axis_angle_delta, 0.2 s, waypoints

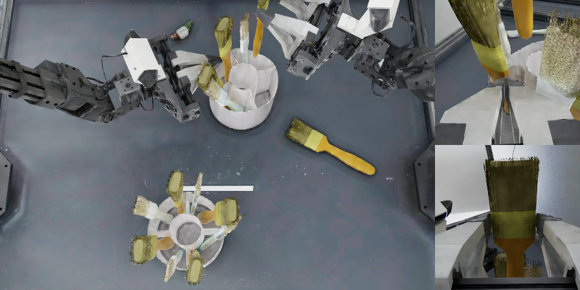R 231 -84 254, 42 89 17, 90 -39 -17, 37. L 204 3 110, 41 -90 -12, -91 -42 1, 0. Camera -148 -4 822, 28 0 -96, -1 -100 0

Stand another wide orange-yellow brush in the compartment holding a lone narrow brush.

right position: -0.4 -0.3 -3.8; rotation: -0.51 0.63 -0.59 0.4; gripper: 0.0
left position: -0.7 0.9 -2.6; rotation: 0.94 0.32 -0.10 4.7
